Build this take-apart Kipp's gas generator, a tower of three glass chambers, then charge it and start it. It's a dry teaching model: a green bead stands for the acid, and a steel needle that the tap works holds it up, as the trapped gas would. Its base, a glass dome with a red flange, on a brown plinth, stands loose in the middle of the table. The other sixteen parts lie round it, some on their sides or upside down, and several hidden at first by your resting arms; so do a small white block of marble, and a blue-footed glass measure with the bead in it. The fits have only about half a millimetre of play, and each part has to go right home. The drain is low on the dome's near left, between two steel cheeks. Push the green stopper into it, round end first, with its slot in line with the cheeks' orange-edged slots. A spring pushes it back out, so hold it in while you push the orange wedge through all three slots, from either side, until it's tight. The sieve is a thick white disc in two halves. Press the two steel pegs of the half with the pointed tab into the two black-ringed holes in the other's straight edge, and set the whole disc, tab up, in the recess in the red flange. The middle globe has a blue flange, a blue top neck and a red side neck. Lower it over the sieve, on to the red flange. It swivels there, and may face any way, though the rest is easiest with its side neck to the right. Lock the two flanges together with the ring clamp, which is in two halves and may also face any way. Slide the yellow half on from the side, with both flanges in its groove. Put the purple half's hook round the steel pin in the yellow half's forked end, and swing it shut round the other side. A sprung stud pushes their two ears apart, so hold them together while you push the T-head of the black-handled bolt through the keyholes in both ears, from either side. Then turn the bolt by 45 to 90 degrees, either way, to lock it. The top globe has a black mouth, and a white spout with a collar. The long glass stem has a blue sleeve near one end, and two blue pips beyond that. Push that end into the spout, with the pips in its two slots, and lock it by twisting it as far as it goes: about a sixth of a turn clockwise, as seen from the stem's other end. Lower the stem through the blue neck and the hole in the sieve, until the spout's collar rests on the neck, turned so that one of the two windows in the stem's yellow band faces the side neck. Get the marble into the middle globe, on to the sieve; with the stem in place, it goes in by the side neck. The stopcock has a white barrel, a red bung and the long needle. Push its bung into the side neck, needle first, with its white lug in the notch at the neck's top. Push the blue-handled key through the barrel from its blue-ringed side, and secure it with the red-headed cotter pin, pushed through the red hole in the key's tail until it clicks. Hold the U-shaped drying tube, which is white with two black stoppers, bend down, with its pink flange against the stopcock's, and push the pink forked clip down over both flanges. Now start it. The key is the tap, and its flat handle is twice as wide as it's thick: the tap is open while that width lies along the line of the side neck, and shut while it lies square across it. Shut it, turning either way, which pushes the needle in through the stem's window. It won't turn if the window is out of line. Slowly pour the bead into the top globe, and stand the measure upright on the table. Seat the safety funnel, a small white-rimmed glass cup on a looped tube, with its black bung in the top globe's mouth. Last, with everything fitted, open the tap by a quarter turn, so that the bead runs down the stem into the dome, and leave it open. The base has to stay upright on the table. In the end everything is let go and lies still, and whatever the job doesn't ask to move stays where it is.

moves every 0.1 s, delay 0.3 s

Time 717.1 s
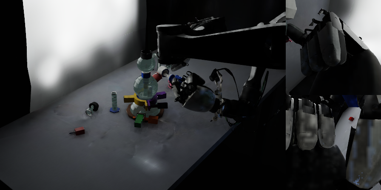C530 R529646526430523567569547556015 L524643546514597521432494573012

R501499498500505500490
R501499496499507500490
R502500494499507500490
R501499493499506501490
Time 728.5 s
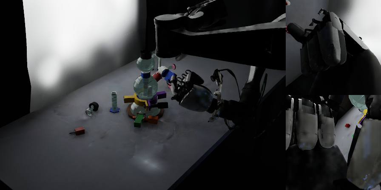C530 R529645526439524575575547547029 L526629546523596517436502577027

L468473524516502498500
L467480520515502500500
L473487514511501501500
L471491510510503502500
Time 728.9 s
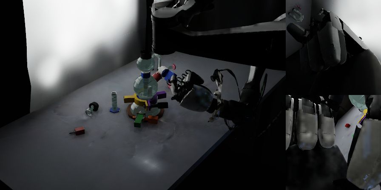C530 R529645526439524575575547547029 L518615558530589535442489581027

L467492511512505503500
L472495507509503502500
L467502500506504503500
L463505499507508505500
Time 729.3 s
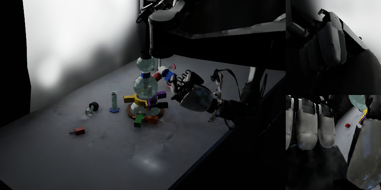C530 R529645526439524575575547547029 L509609565531582548448472581027

L471506498505506504500
L469515489500505504500
L470521486498508504500
L475521487498508503500
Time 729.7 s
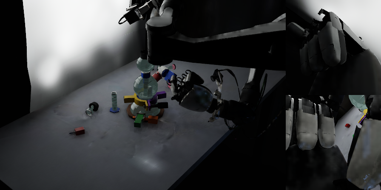C530 R529645526439524575575547547029 L498609565530579553456462581027

L476524482496506503500
L478528479494506502500
L482529479494506501500
L483529477493505501500
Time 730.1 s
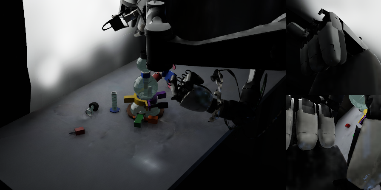C530 R529645526439524575575547547029 L490615561531582548468461586027

L484531475491505500500
L486529477491504500500
L487528476492503500500
L489529475491503498500
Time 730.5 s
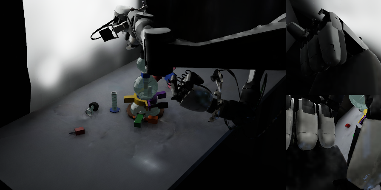C530 R529645526439524575575547547029 L485626554534586538476469592027

L490529475491504498500
L490529474491503497500
L492529473492502496500
L492528473492502496500
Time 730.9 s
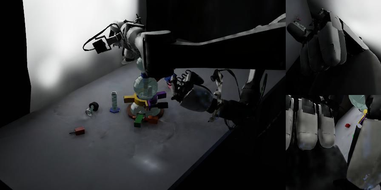C530 R529645526439524575575547547029 L482637545537589526482480596027

L494530474493500494500
L496532475494499492500
L497531477494499493500
L499529483496497493500
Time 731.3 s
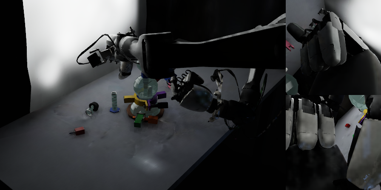C530 R529645526439524575575547547029 L480647537544588517483490598027

L501526490498495492500
L502520494498496494500
L505516499499498497500
L507513502
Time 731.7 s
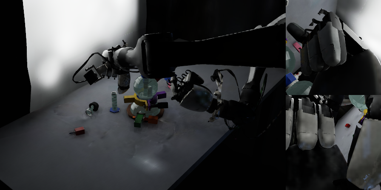C530 R529645526439524575575547547029 L480657530553583515478496597027

L508513502500499498500
L507512501
L506510500
L505508500
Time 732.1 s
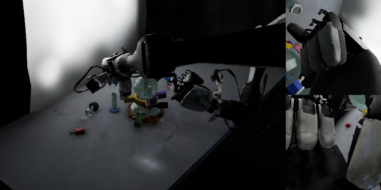C530 R529645526439524575575547547029 L482662531556581517476496597027

L505508501
L505508501
L505507501
L503505500499500499471
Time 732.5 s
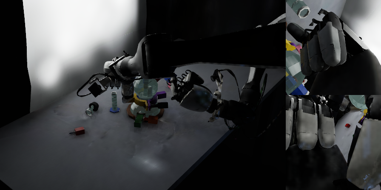C530 R529645526439524575575547547029 L483665531555581517475497597027

L501503500499500499471
L500502500500500500483
L500501500500500500487
L501501500500500500487
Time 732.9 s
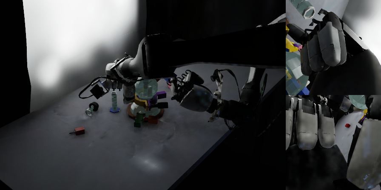C530 R529645526439524575575547547029 L484666531556581516475498597016

L501501500500500500487
hold
hold
hold
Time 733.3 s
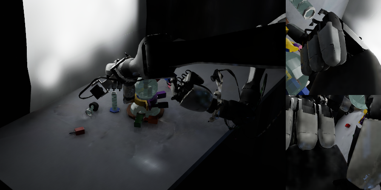C530 R529645526439524575575547547029 L484666531556581517475497597016

hold
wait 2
R505495500
R511491500 L501501500
R514489498 L502500499
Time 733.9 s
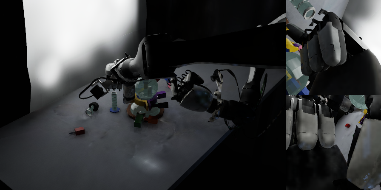C530 R529645526439524575575547547029 L484666531556581517475497597016

R515489499 L503500498
R514490499 L505500498
R513491499 L507500498
R509494499 L507500498
